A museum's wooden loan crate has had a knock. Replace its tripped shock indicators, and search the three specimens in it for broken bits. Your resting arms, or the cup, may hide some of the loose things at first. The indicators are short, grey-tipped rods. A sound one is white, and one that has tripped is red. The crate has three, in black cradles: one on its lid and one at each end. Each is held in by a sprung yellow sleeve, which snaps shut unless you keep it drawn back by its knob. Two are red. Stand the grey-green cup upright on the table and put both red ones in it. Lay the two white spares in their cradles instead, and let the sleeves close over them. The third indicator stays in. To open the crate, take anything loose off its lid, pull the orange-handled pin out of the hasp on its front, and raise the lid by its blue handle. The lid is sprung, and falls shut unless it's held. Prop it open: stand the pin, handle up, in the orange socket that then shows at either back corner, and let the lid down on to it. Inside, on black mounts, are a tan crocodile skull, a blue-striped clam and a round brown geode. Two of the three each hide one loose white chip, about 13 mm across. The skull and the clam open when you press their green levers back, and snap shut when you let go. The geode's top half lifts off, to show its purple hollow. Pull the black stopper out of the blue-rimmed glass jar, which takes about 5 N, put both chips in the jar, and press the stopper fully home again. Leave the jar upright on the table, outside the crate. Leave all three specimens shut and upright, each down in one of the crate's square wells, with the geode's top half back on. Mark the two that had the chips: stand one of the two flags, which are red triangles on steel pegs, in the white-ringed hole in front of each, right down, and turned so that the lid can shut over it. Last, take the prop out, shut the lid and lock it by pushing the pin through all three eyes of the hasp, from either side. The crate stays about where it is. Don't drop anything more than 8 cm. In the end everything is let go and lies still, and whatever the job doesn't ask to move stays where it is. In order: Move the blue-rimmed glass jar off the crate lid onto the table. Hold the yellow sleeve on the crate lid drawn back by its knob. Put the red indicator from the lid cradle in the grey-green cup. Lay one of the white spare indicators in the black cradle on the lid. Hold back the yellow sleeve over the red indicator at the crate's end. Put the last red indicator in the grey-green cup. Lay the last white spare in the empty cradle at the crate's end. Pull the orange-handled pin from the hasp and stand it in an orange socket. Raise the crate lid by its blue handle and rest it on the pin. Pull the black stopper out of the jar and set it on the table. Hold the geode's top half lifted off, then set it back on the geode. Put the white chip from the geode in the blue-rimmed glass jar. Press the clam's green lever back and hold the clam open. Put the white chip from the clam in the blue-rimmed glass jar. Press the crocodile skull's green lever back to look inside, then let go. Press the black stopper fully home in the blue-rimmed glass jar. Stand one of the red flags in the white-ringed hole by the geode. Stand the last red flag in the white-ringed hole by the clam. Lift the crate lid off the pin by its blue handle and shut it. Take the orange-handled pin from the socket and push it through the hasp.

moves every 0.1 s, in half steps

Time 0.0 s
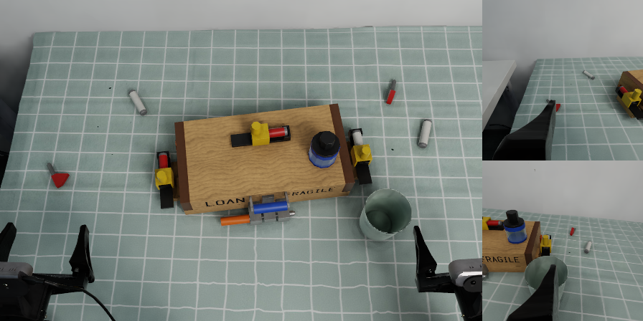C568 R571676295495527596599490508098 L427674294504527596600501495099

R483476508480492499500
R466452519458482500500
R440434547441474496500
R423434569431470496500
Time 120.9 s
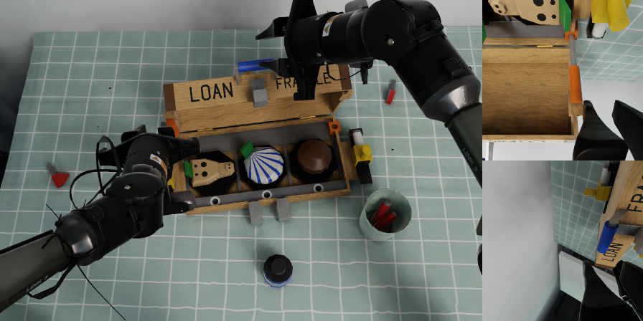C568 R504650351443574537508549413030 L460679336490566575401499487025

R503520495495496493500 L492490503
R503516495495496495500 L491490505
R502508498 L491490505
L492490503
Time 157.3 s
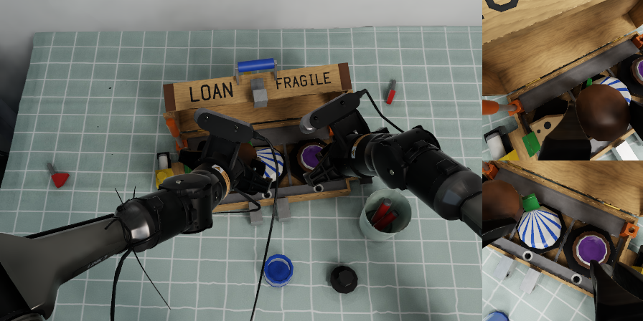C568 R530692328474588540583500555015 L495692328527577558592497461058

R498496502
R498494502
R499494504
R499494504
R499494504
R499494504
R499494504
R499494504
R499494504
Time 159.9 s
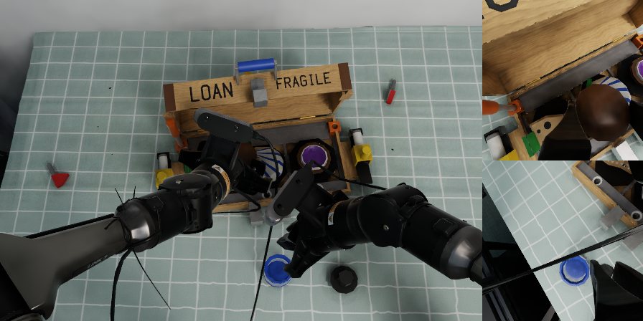C568 R512692291452588509551519584015 L495692328527577558592497461058

R472544429484474504500
R489542461490486499500
R496528484496494499500
R499520490
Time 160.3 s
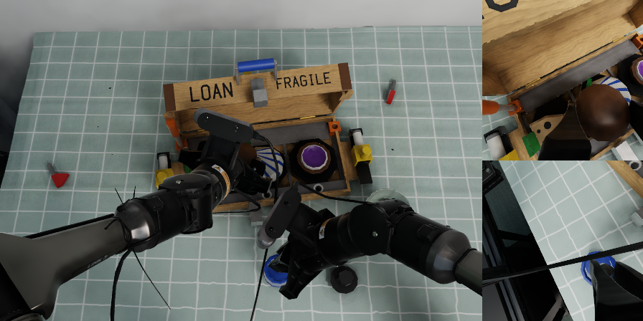C568 R509696285450587502544524587015 L495692328527577558592497461058

R501512490
R501512490
R502512488
R502512488
R502510488
R503510490
R501510490
R501510490
R501510490
R501510490
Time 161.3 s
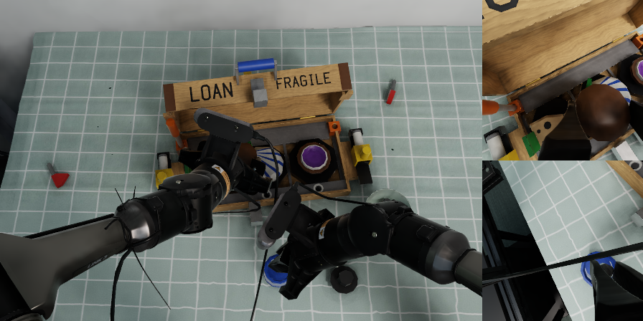C568 R509697285450587502544523587015 L495692328527577558592497461058

R501510490
R501508490
R501506492
R503504494
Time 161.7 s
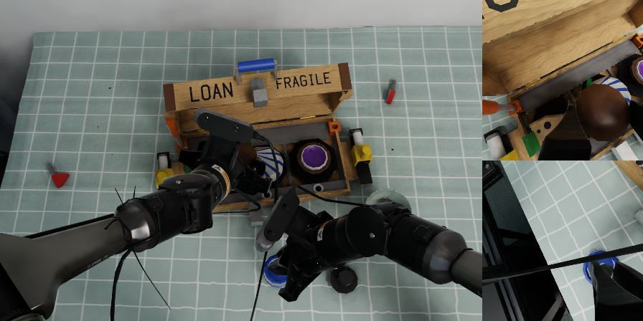C568 R509697284451587500543524587015 L495692328527577558592497461058

R501502496
R502502498
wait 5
R502512498
R501522496498500498500
R502520498
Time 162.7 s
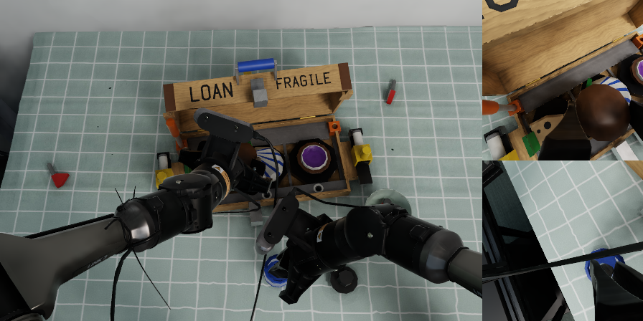C568 R509700283452587499543525587015 L495692328527577558592497461058

R500510502
R499502504
hold
R499500504500500502514
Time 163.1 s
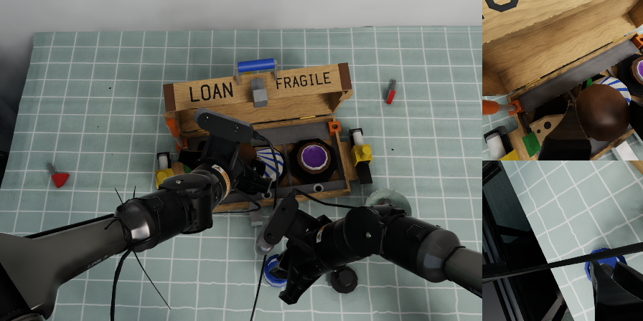C568 R509700283452588498543525587017 L495692328527577558592497461058

R499500504502500502508
hold
hold
hold
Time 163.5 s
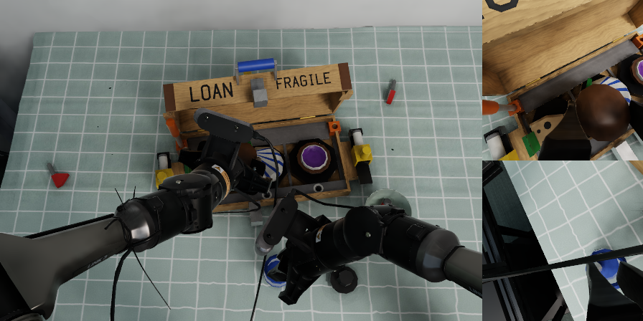C568 R509700283451587498542525587023 L495692328527577558592497461058

hold
hold
hold
hold
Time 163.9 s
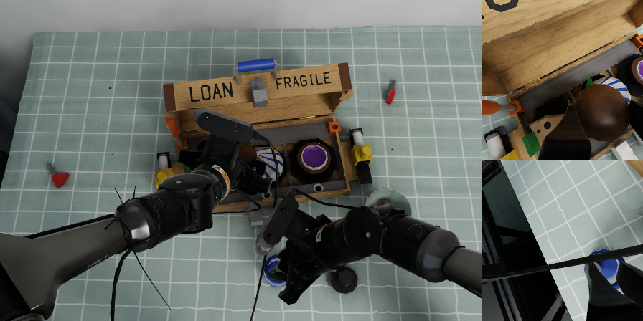C568 R509701283451587499542525587023 L495692328527577558592497461058

R499470506502502502500
R500442514505504503500
R526418529503516506500 L483482476
R558412536501526504500 L463464455
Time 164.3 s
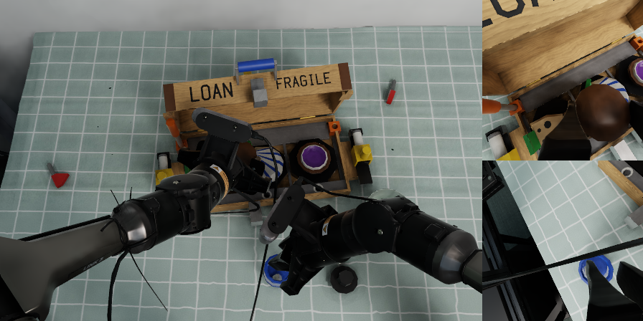C568 R511692287449586504547524585023 L494690327529576559592495461058

R584416535498534502500 L500460474
R597420529498536500500 L547466504501498506500
R604428520497538496500 L591476528
R607434511499540494500 L612484537
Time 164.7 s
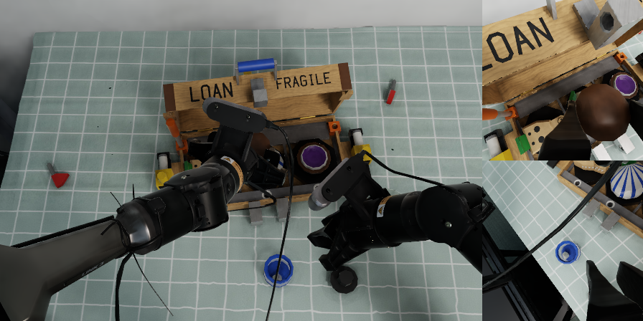C568 R526680293450585515564525572023 L503681329529574560592495462058

R587450502499534494500 L620498532497502506500
R570462496499528494500 L621508526495502505500
R540476498499516496500 L605542514495504505500
R522484499500508498500 L588574506495504507500
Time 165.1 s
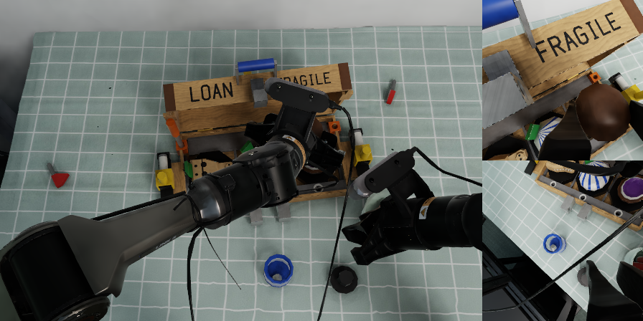C568 R536674293454586521575524562023 L522682334530575559592495461058

R509500495497500496500 L550598499495502507500
R505510489495498495500 L526606496497500506500
R503508490495498497500 L512580496
R505506491 L505560495
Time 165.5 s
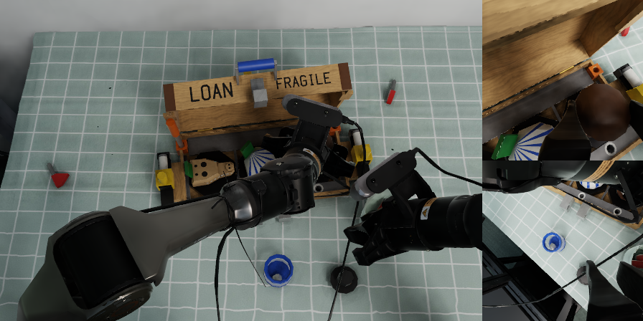C568 R536675292455587521575524562023 L527695335528576558592496462058

R503504494 L503538492
R503504495 L503526492
R503504495 L501522492
R503504495 L501520490
